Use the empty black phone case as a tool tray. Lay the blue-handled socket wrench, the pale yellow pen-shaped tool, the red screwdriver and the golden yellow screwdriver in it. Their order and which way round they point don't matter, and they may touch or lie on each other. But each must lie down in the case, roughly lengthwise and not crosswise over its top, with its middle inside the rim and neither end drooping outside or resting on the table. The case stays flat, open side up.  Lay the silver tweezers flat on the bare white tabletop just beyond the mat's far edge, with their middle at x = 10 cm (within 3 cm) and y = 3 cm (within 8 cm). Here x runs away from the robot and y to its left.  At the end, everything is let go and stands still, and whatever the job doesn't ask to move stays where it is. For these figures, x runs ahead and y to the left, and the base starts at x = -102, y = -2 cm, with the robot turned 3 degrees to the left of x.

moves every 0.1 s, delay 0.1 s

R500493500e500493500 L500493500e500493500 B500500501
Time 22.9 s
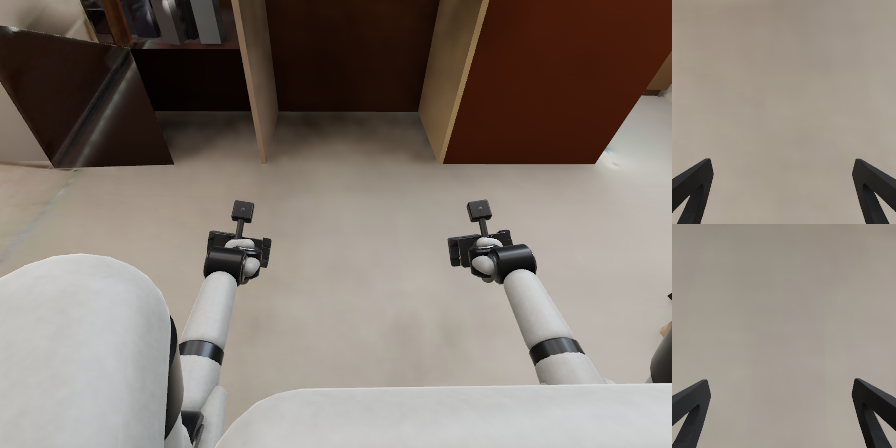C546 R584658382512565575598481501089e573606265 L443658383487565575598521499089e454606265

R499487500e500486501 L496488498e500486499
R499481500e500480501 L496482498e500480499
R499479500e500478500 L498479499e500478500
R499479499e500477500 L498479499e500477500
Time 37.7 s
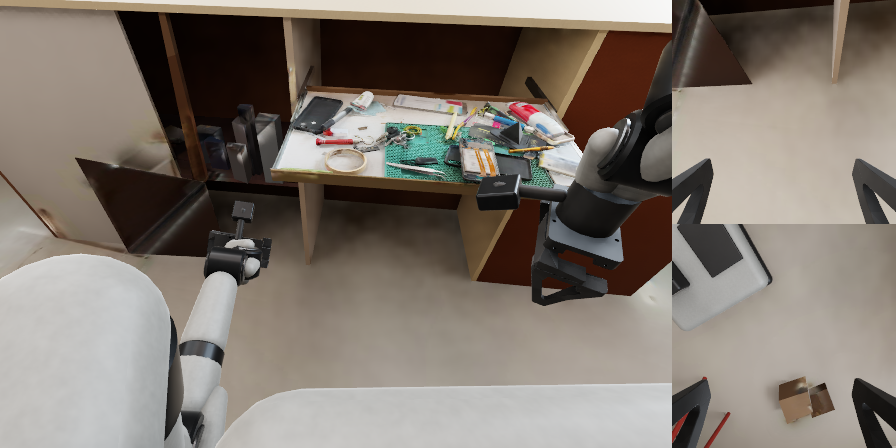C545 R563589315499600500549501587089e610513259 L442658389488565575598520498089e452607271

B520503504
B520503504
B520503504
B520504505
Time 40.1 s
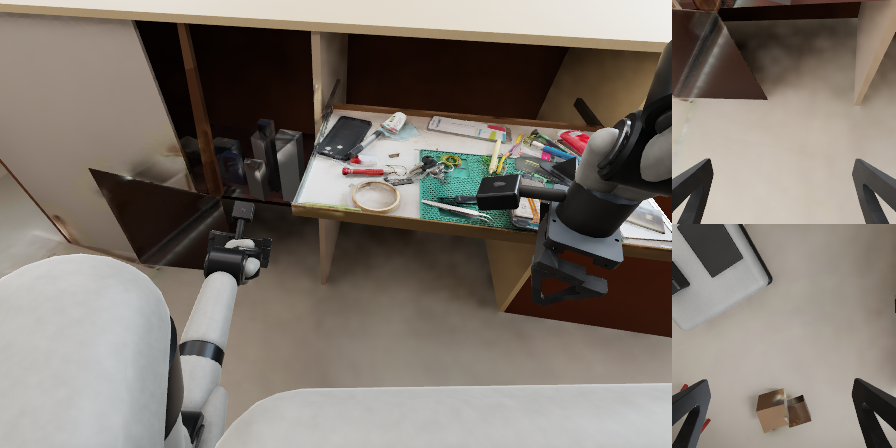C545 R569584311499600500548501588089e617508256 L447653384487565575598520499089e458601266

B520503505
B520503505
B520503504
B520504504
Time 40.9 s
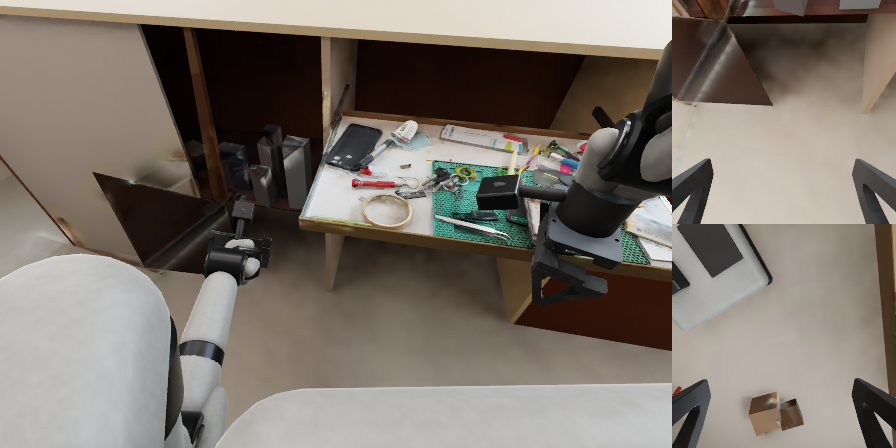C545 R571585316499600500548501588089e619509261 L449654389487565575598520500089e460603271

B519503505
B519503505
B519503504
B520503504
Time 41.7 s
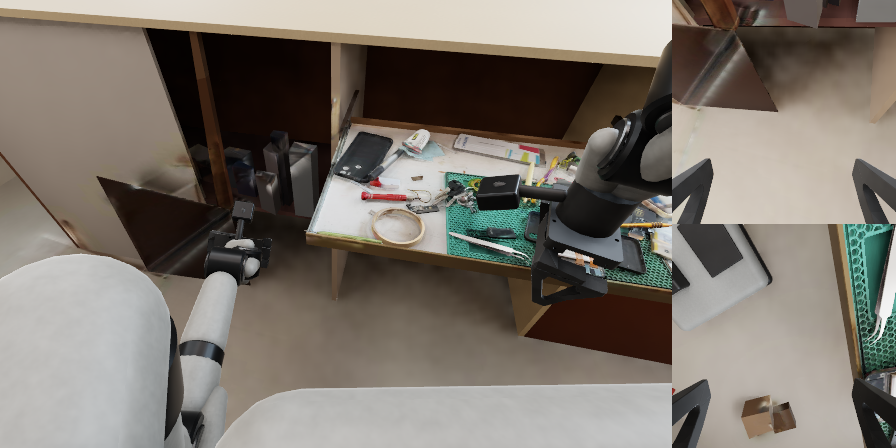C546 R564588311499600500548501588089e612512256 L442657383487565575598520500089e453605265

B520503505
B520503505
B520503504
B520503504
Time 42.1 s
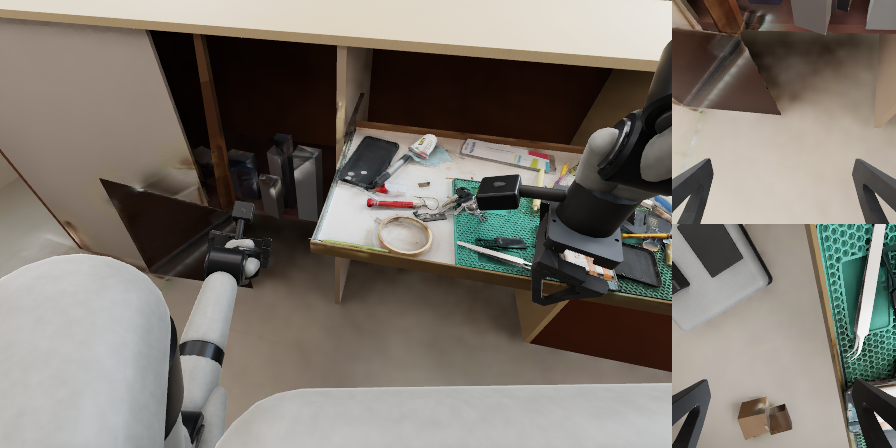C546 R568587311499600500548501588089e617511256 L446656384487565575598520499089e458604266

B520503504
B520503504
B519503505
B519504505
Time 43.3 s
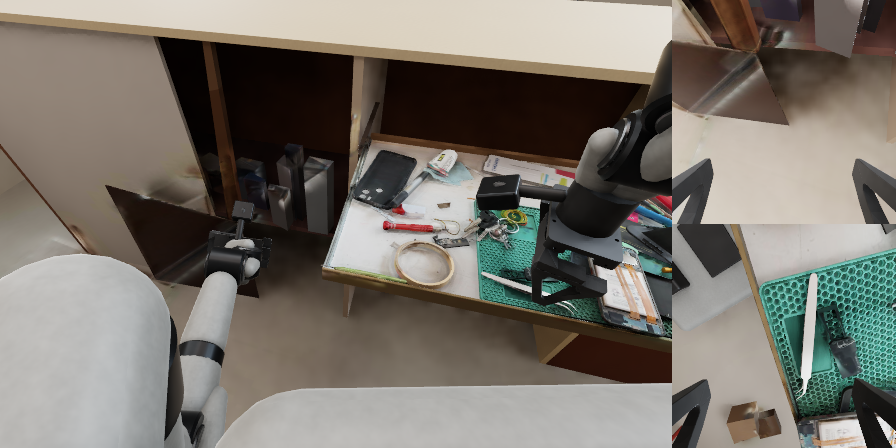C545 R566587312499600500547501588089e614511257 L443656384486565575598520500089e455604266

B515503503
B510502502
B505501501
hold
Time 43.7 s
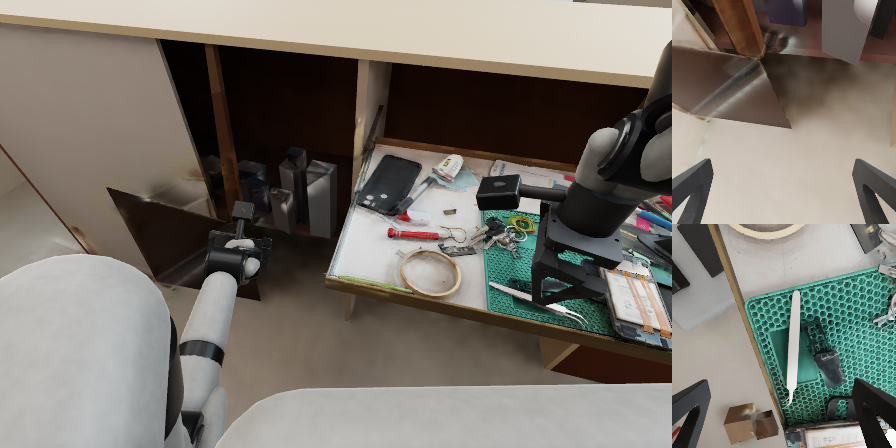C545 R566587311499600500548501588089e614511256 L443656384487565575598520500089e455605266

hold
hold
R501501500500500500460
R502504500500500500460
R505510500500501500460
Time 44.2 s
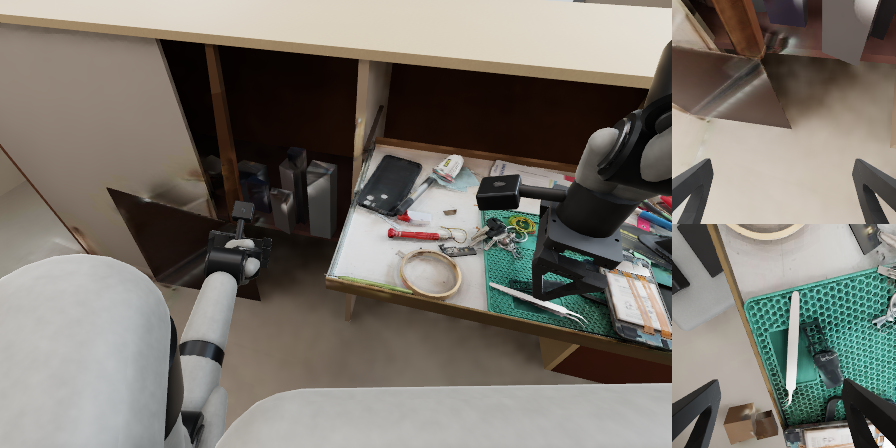C545 R566587311499600500548501588066e614512256 L443656384487565575598520500089e455605266

R508517500499502500466
R509522500499502500483e497498499
R510524501500502500495e496497499
R507518505
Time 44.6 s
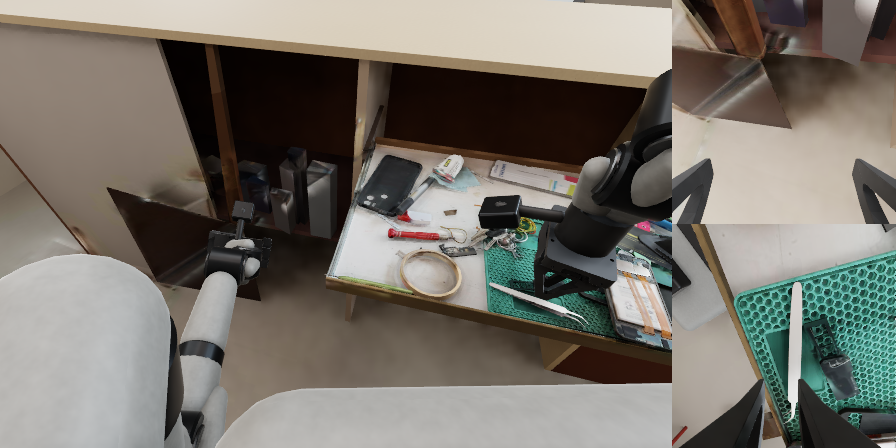C545 R569596309499600496550504586021e614513256 L443656384487565575598520500089e455605266

R504515507
R502518501
R501517499
R499510500e495496506
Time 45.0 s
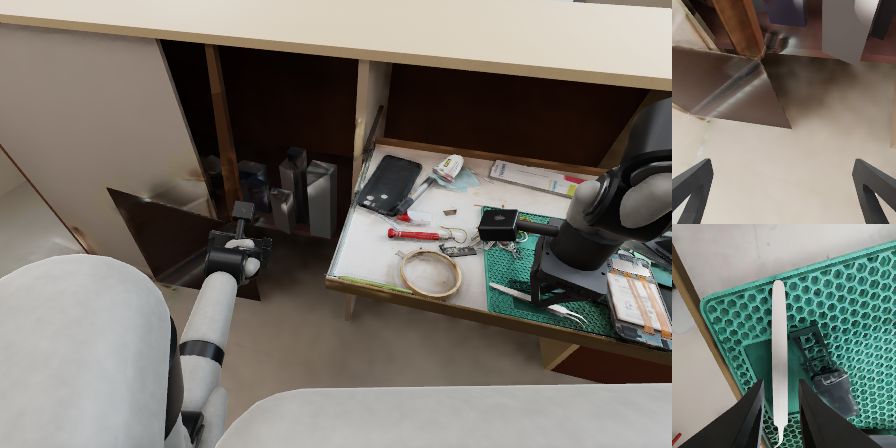C545 R571602312499600500550501586022e614514257 L443656384487565575598520500089e455605266

R500506499e494493503
R500500500 B500500500
R500500500
R499497502
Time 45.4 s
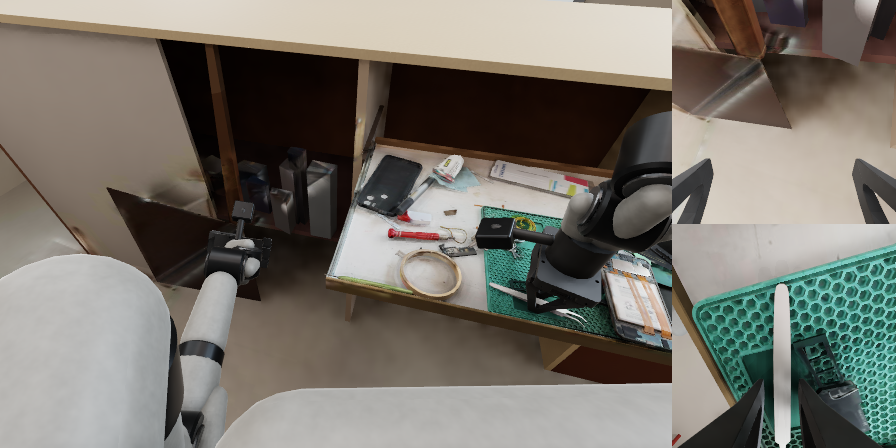C545 R571605311499600499550501586021e613513258 L443656384487565575598520500089e455605266

hold
hold
Re503504500
R500499501500500500478
R500501498499500500478e499497499
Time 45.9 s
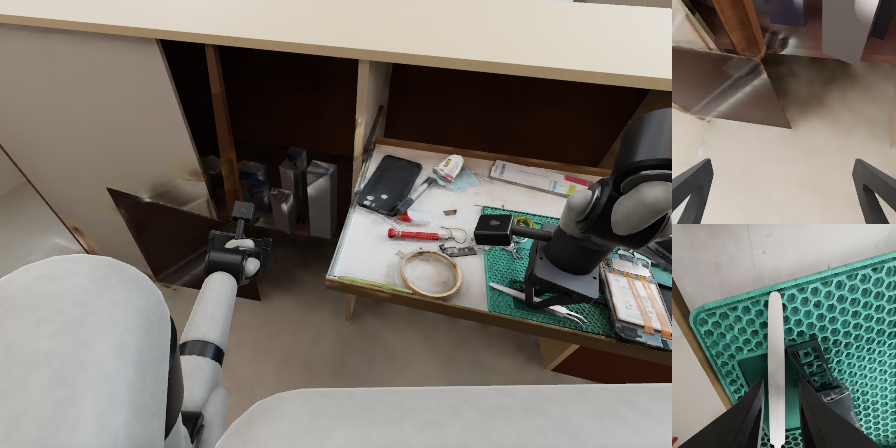C545 R570604313499600501550500587016e613513258 L443656384487565575598520500089e455605266

R502501496499501500490e497494499
R501499498499501500492
R500500498499500500492
R501500499499500500492
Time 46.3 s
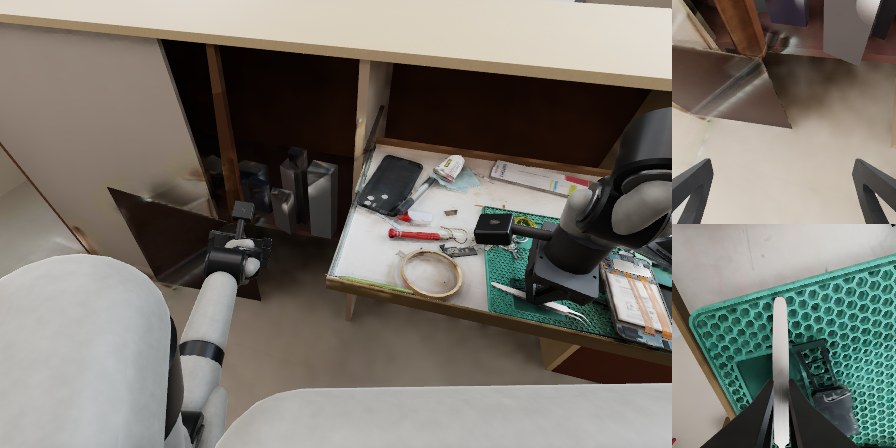C545 R570604313499600501550500587009e613513258 L443656384487565575598520500089e455605266

R500495499
R500490498
R503480505
R505471513
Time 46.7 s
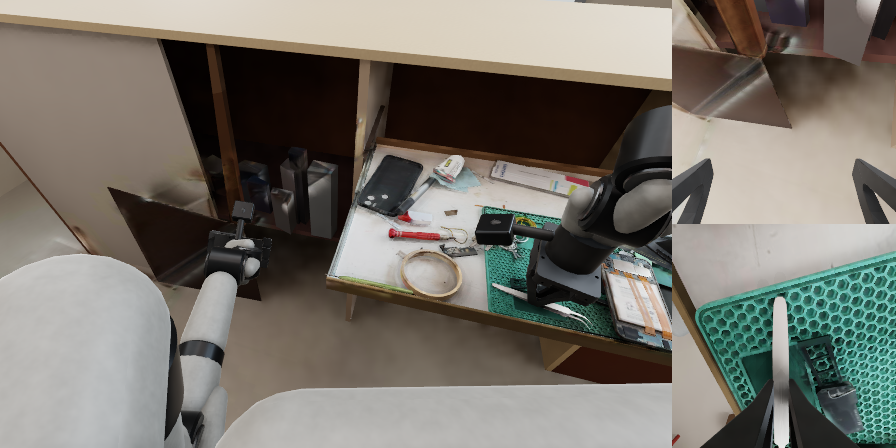C545 R571603311498600498550503587009e612512258 L443656384487565575598520500089e455605266

R510468533503497499492
R515469547504496499492e491486507
R519478559503493499492e490491519
R518484566503490499492
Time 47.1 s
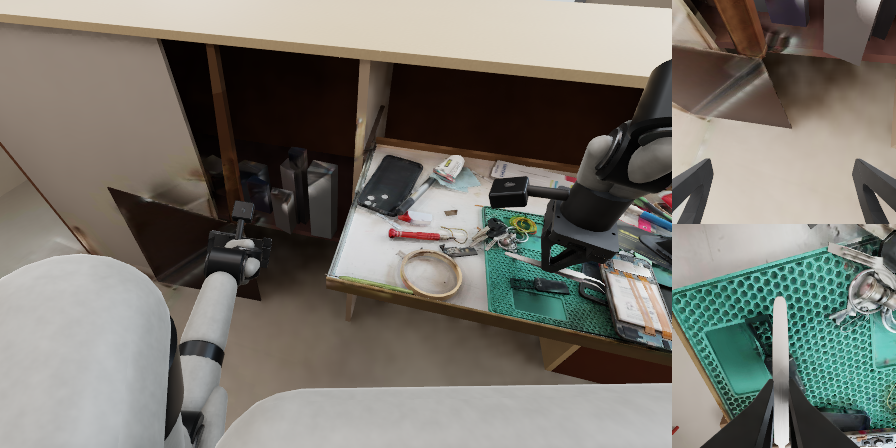C545 R576594323499600498548502588009e611509259 L443656384487565575598520500089e455605266

R519491569501489500492
R518493570501488500492
R517499565501488500492
R514503561501489500492
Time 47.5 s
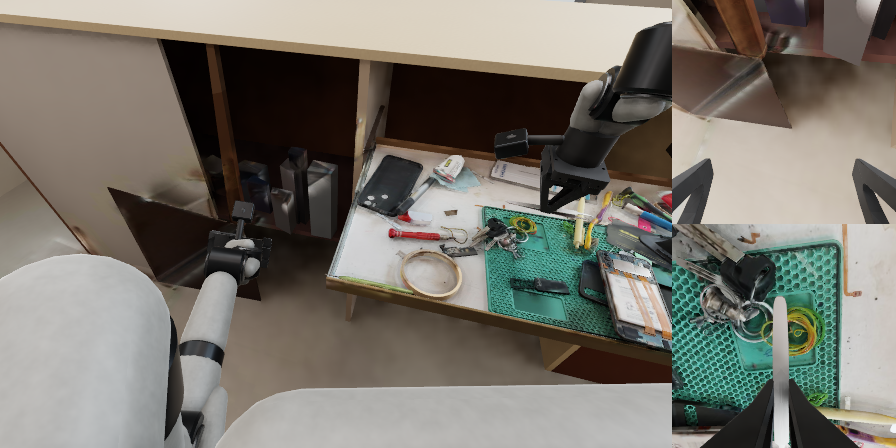C545 R585591349500600499535501594009e607511271 L443656384487565575598520500089e455605266

R510509549500492500492
R507512539500495500492
R501512523500496501492
R499508514
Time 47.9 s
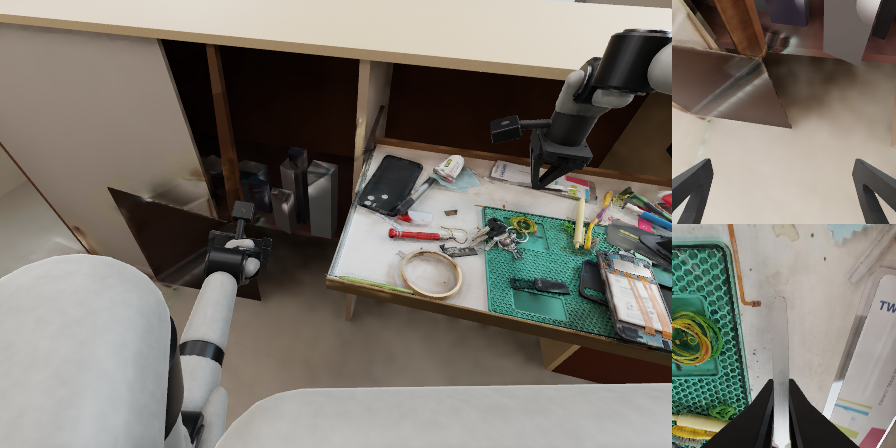C545 R591596367500600499527501596009e603518282 L443656384487565575598520500089e455605266

R498500507
R499495506
R497493506
R497493506
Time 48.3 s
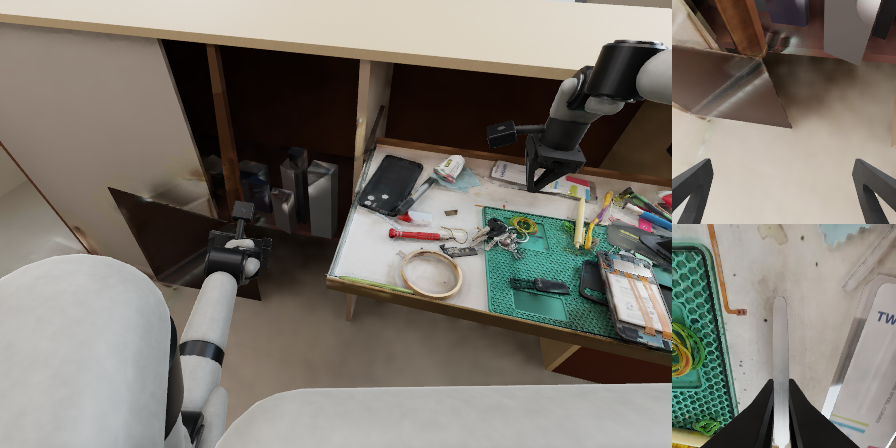C545 R591599368499600498527502596009e602521284 L443656384487565575598520500089e455605266

R498493506
R499494504
R500496502
R500496502
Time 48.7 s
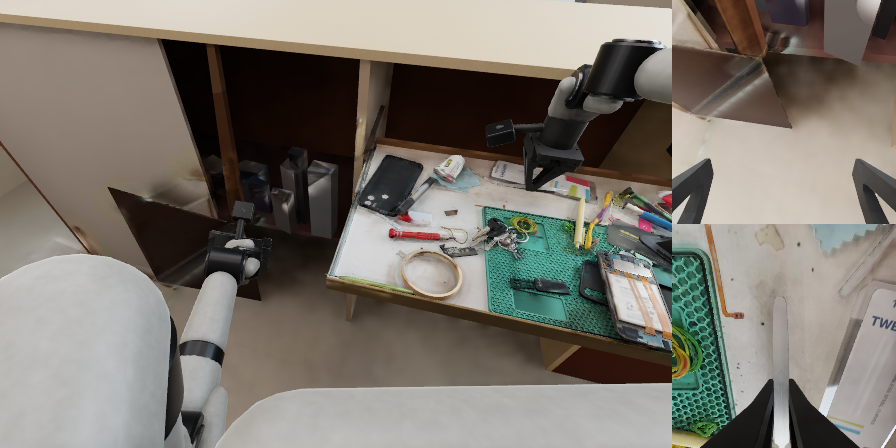C545 R590599369499600499526502597009e602521285 L443656384487565575598520500089e455605266

R499496501
R500497501
hold
hold
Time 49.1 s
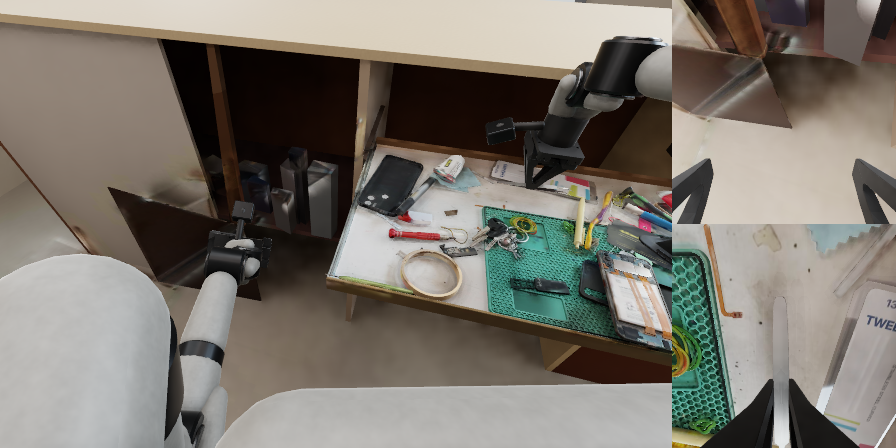C545 R590598369499600499526501597009e602521285 L443656384487565575598520500089e455605266

hold
R500502500
R500505500
R500510499
R500515499
R500517499
R500516499
R500510499500500500515
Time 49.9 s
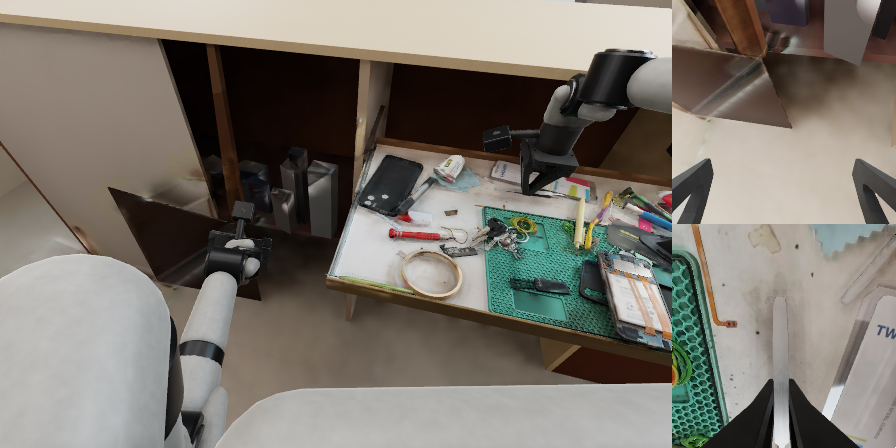C545 R590602369499600499526501597009e602522285 L443656384487565575598520500089e455605266

R500506499500500500515
R500503499500500500513
R500503498
R500503498
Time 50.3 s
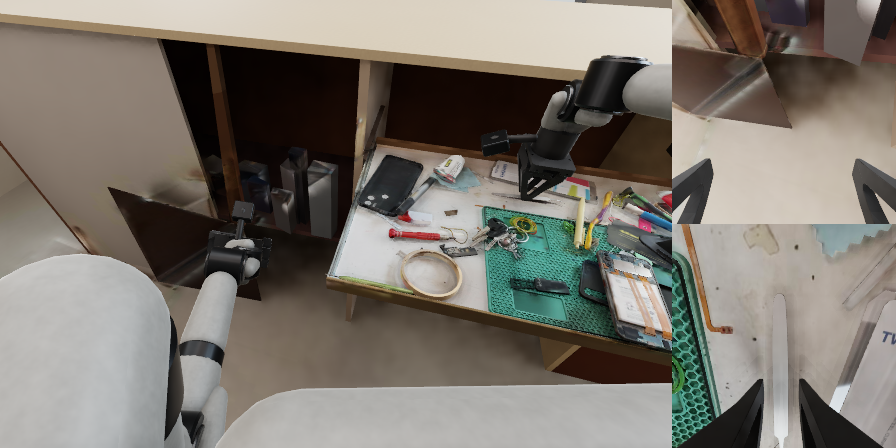C545 R590604369499600499526501597022e601523286 L443656384487565575598520500089e455605266

R500503498
R500503498
R501502498
hold
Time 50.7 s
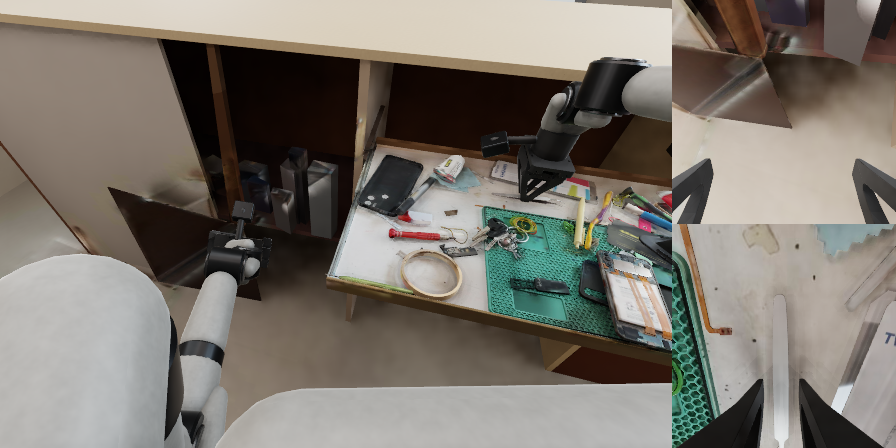C545 R590605369499600499526501597022e602523286 L443656384487565575598520500089e455605266

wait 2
R500494500
R500488500
R505476496500501500500
R511464492
R528460486500508499500
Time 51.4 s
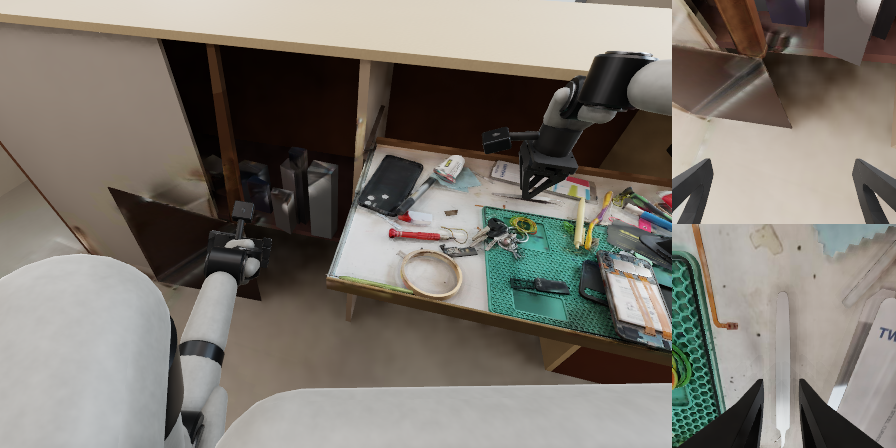C545 R590600369499600500525500597022e602521284 L443656384487565575598520500089e455605266

R543464480500514499500
R560475476500524499500
R569483475500531500500
R572494480500533500500
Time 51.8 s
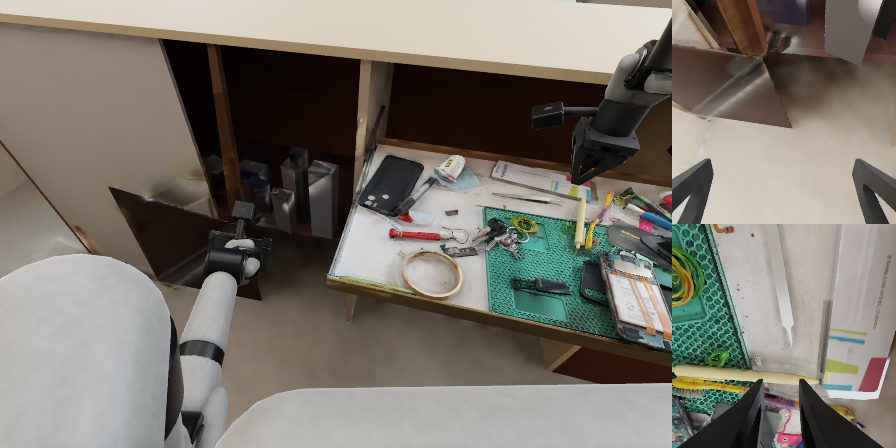C545 R607589362500600500546500589022e606515276 L443656384487565575598520500089e455605266

R571500484501533500500
R557509491500525500500
R544514496499517500500
R525513501499508500500
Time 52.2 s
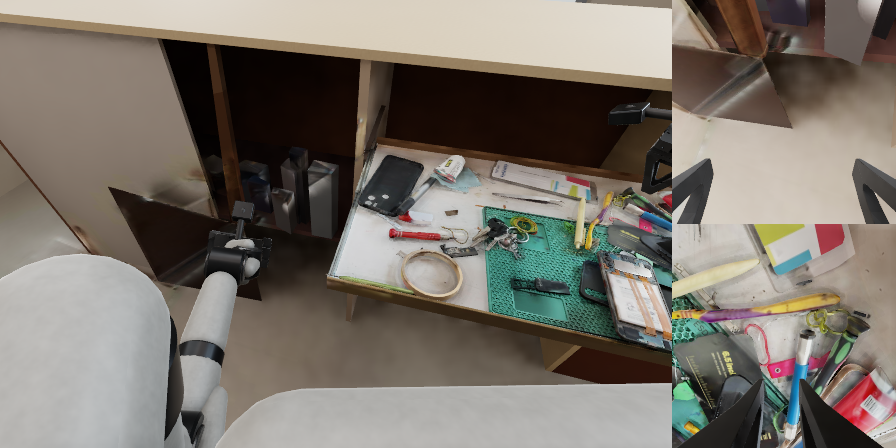C545 R634590357500600501577499564022e608517275 L443656384487565575598520500089e455605266

R510511504
R501505504
R500500503
R500497501
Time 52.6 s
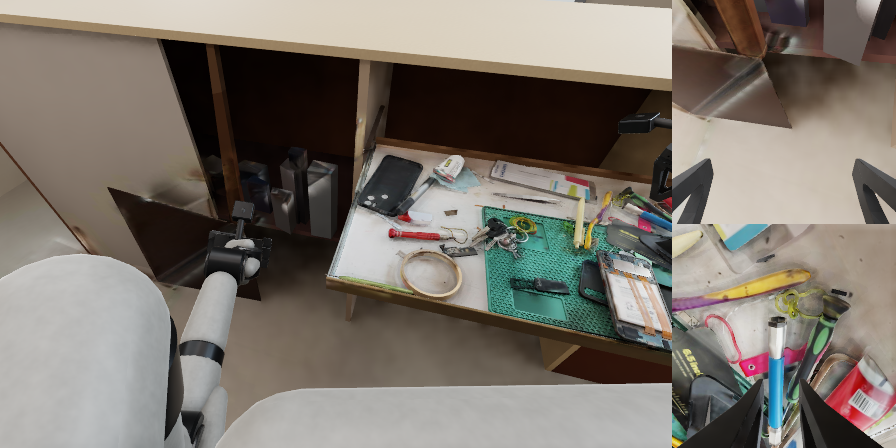C545 R639594357501600500580499560022e607520278 L443656384487565575598520500089e455605266

R500497501
R500498501
R500498501
R500498501
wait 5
R500501499500501500500
R499504498500502501500
R499510496500504501500
R499515495499504501500
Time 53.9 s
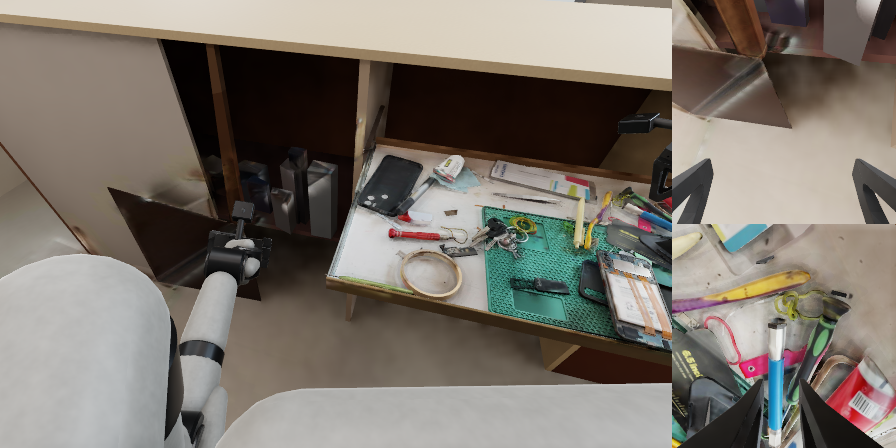C545 R639595357500600500581500559022e607521279 L443656384487565575598520500089e455605266

R500518495499504500500
R499518496500503501500
R499515498
R500512499
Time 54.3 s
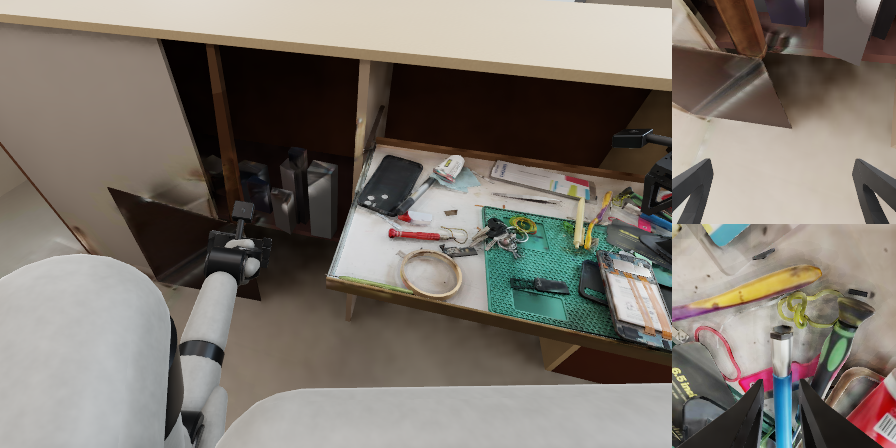C545 R638601356499600499583501556022e608523279 L443656384487565575598520500089e455605266

R500506500
R499503501
hold
hold
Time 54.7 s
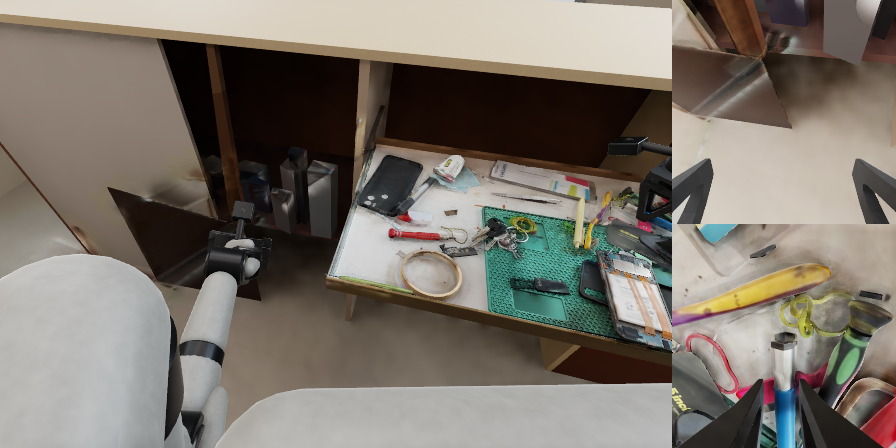C545 R638604355499600499583502555022e608524280 L443656384487565575598520500089e455605266

hold
hold
hold
hold
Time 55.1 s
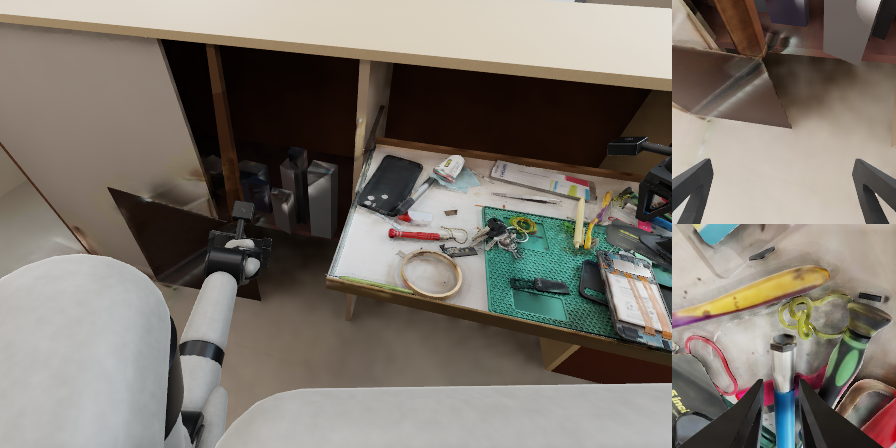C545 R638604356499600499583501555022e608524280 L443656384487565575598520500089e455605266

R500499500500500500478
R500499500500500499478
R500499500500500500488
R500499500500500500488
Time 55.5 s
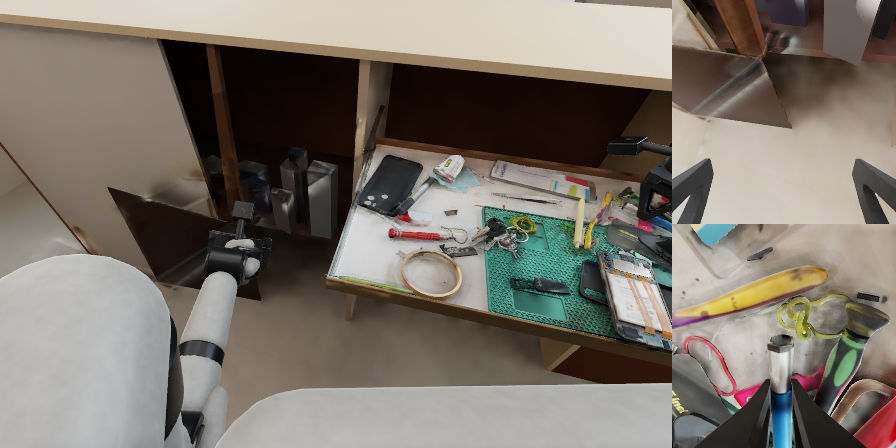C545 R639604356499600500583501555013e608524280 L443656384487565575598520500089e455605266

R499499499500500500488
R499494499
R500489499
R493476501500498500490
R489465502500496499490
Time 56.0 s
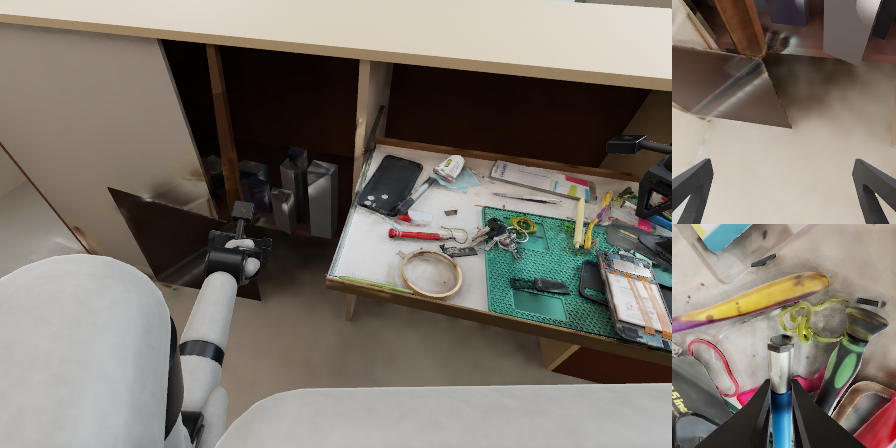C545 R637603356499600500583501556013e608523279 L443656384487565575598520500089e455605266

R474460506501488499490
R462463507501482499490
R449474507500474500490
R443483509501468499490
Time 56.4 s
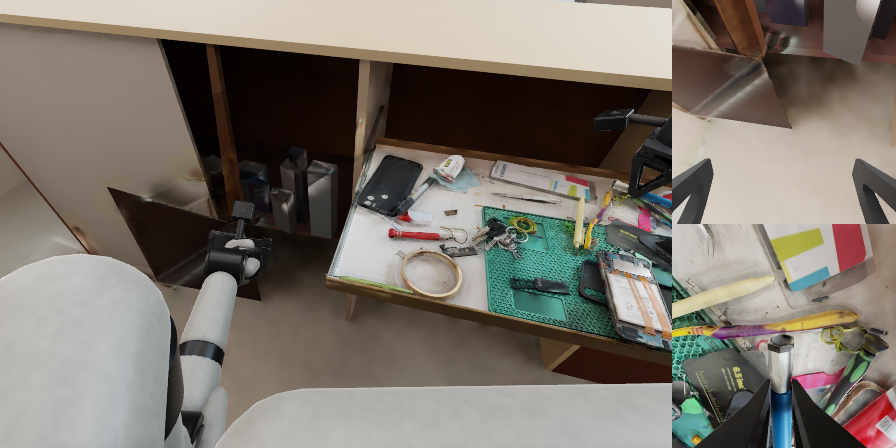C545 R625591358499600500571501570013e607517276 L443656384487565575598520500089e455605266

R440491508500464499490
R439494508500463499490
R439495509500463499490
R435496510500462500490
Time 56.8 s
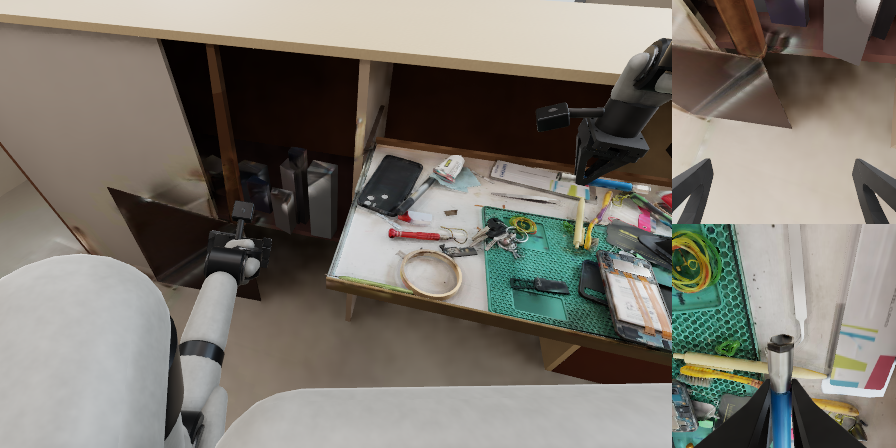C545 R601588361499600500530501595012e606514275 L443656384487565575598520500089e455605266

R434497510500461500490
R435497509500462499490
R435496509500462499490
R433495510501461500490
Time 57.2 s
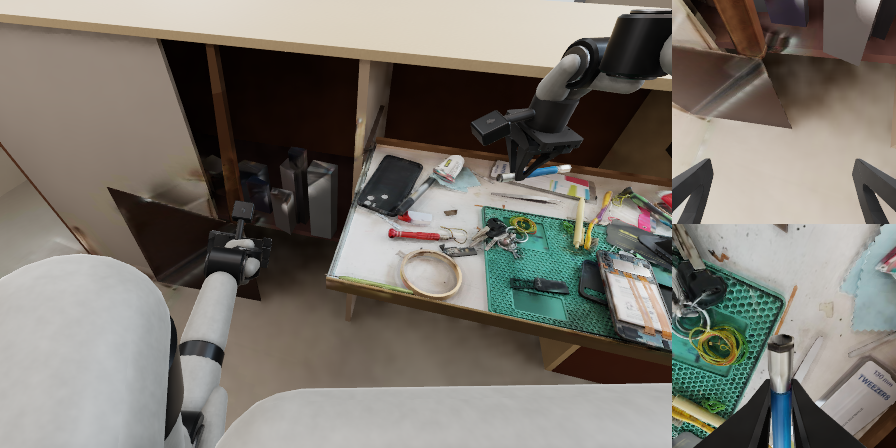C545 R575589364499600499477501597012e602515280 L443656384487565575598520500089e455605266

R433495512501462500490
R436498511500463499490
R438504509500465499490
R439506509500467500490
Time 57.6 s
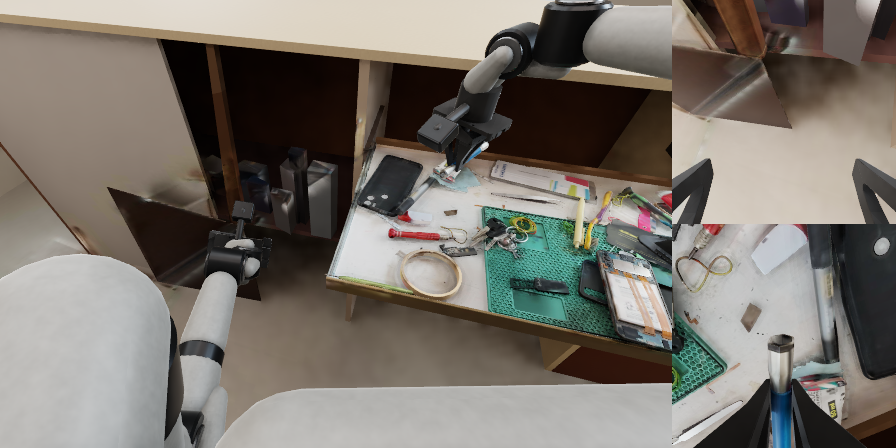C545 R549587368499600500430500572012e595519291 L443656384487565575598520500089e455605266

R451512507500475500490
R460516505500482500490
R476515502500490499490e480504512
R487511503500496499490e485499507
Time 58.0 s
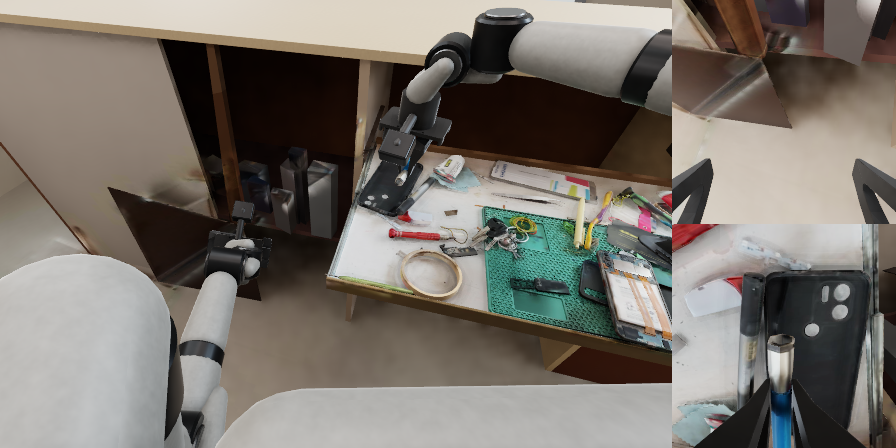C545 R530592370499600499411500546012e585526300 L443656384487565575598520500089e455605266

R495503502
R499498502
R501496502
R501496502
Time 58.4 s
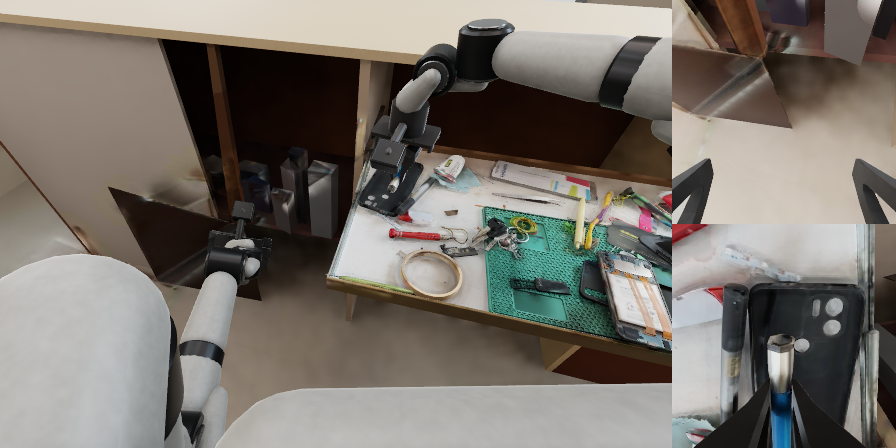C545 R528595370500600498410501544012e582526301 L443656384487565575598520500089e455605266

R501497501
hold
hold
hold
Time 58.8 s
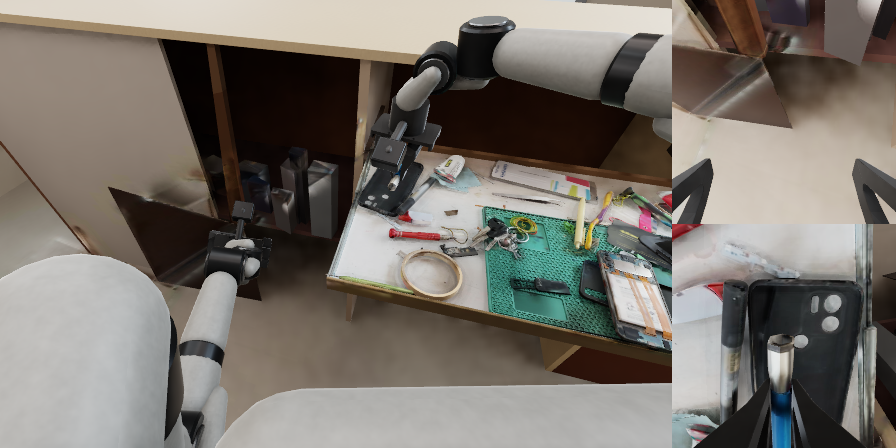C545 R528594371500600499410501544012e582526301 L443656384487565575598520500089e455605266

hold
R501502500
R501506500
R502513499
R502519497499501500490
R502523496
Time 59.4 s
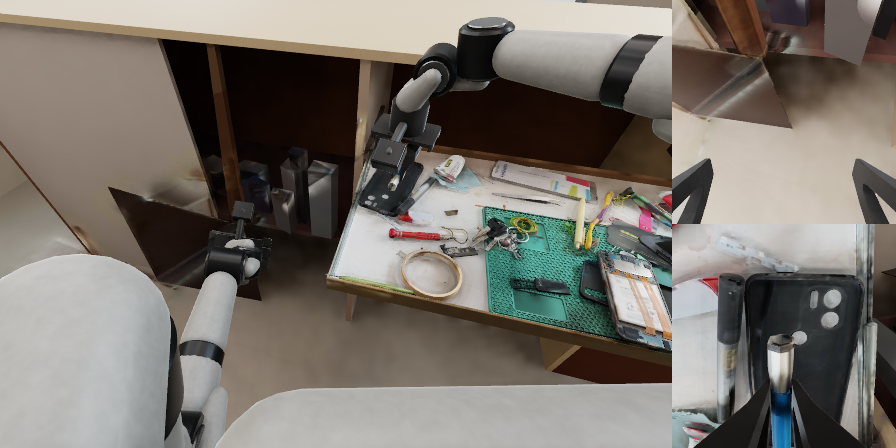C545 R529596371500600501410500544012e582526301 L443656384487565575598520500089e455605266

R501521497
R500513498499501500514
R500508498499501500508
R500505498499500500507
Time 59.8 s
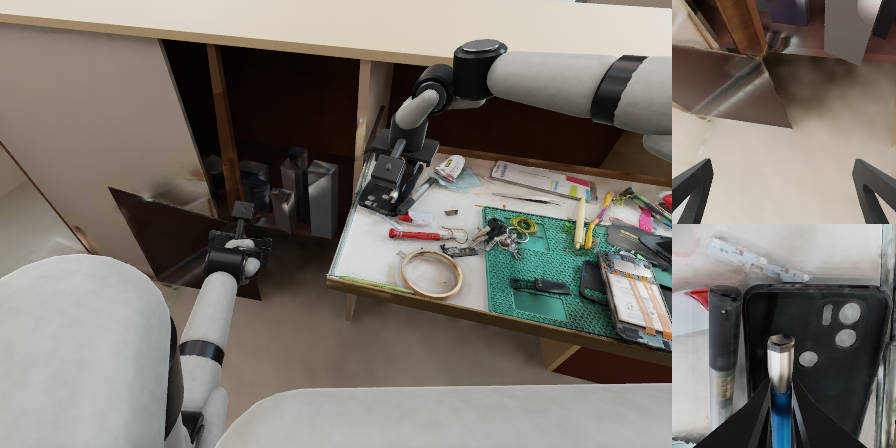C545 R529602371500600500410500544017e582529302 L443656384487565575598520500089e455605266

R499504498
R499503498
R500503498
R500503498
R500503498
R500502499
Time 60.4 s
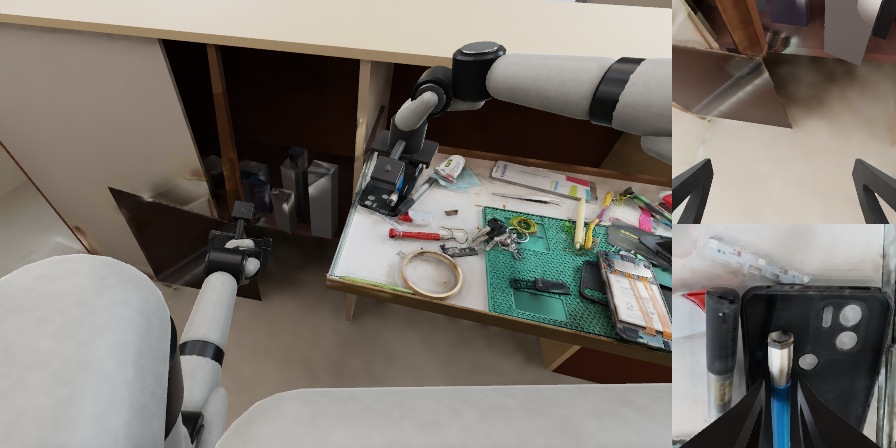C545 R529603371500600500410500544021e582529302 L443656384487565575598520500089e455605266

hold
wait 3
R501494499
R501489499
R507477497501501501500
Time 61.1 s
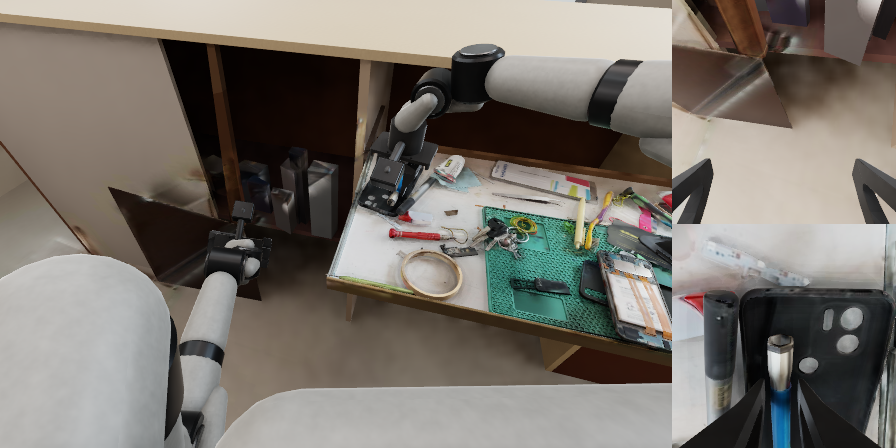C545 R529603371500600499410500544021e582529302 L443656384487565575598520500089e455605266

R513466495501503500500
R532462489501507499500
R545465484500511499500
R560476477500516499500
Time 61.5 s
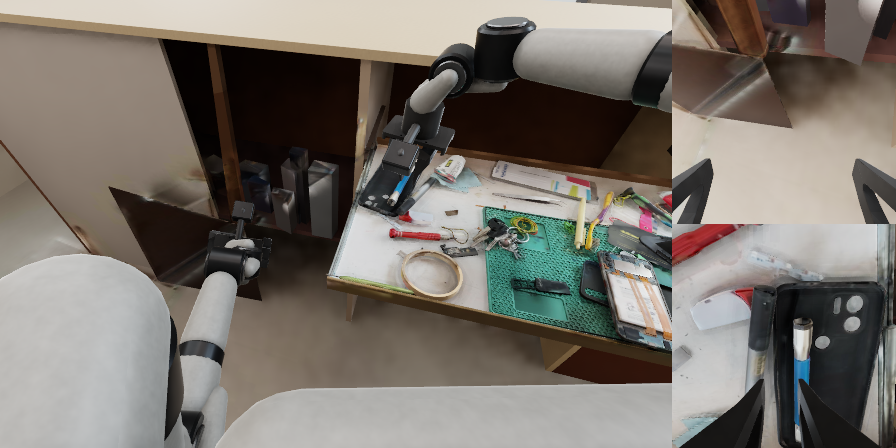C545 R535593367499600499413499548021e588523296 L443656384487565575598520500089e455605266

R569484474501520499500
R572491469501522500500
R572492470501523500500
R572493470501523500500
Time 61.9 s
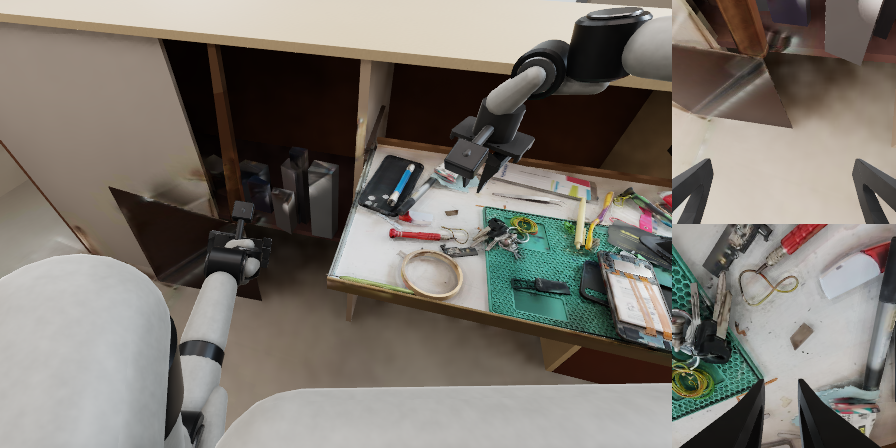C545 R561589356500600498428501570020e602514280 L443656384487565575598520500089e455605266

R571493470501523500500
R570493469501523501500
R570493469501523501500
R569494469501523500500
